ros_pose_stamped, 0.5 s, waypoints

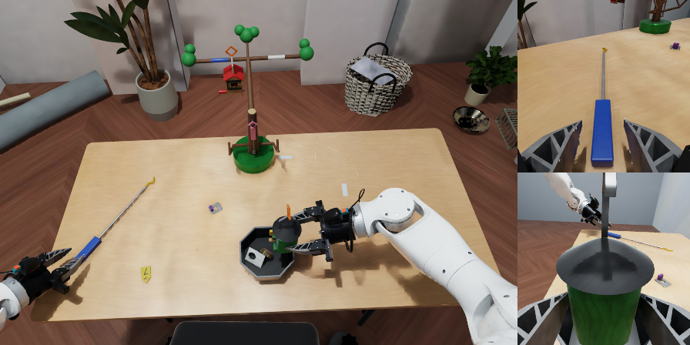R 400 -73 142, -7 94 -33, 100 8 0, 56. L 394 473 36, 77 -46 -44, -51 -86 0, 37. Camera 5 -15 974, 57 1 -82, 1 -100 -1
right_pose: {position: {x: 0.4000, y: -0.0730, z: 0.1421}, orientation: {x: -0.554, y: -0.599, z: -0.393, w: 0.424}}
right_gripper: {position: 0.0558}
left_pose: {position: {x: 0.3938, y: 0.4731, z: 0.0357}, orientation: {x: 0.820, y: -0.224, z: 0.509, w: 0.139}}
left_gripper: {position: 0.0372}

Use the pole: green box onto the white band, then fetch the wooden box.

right_pose: {position: {x: 0.4001, y: -0.0730, z: 0.1423}, orientation: {x: -0.554, y: -0.599, z: -0.393, w: 0.424}}
right_gripper: {position: 0.0155}
left_pose: {position: {x: 0.4080, y: 0.4675, z: 0.0139}, orientation: {x: 0.818, y: -0.226, z: 0.511, w: 0.137}}
left_gripper: {position: 0.0374}
